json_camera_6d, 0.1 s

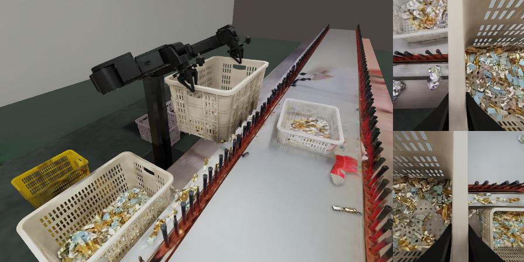R -11 -181 854, 44 86 25, -54 47 -69, 18. L 267 -420 1203, 44 86 25, -56 48 -68, 19. Base. Camera 980, 0 -83 -56
{"right": {"position": [-0.011, -0.181, 0.854], "rotation": [0.717, -0.165, -0.677, -0.544, 0.475, -0.692], "gripper": 0.018}, "left": {"position": [0.267, -0.420, 1.203], "rotation": [0.704, -0.160, -0.692, -0.558, 0.478, -0.678], "gripper": 0.019}, "base": [0.000, 0.000, 0.000]}

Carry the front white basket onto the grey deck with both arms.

{"right": {"position": [-0.011, -0.181, 0.854], "rotation": [0.717, -0.165, -0.677, -0.544, 0.475, -0.692], "gripper": 0.000}, "left": {"position": [0.267, -0.420, 1.203], "rotation": [0.704, -0.160, -0.692, -0.558, 0.478, -0.678], "gripper": 0.000}, "base": [0.010, -0.002, 0.000]}
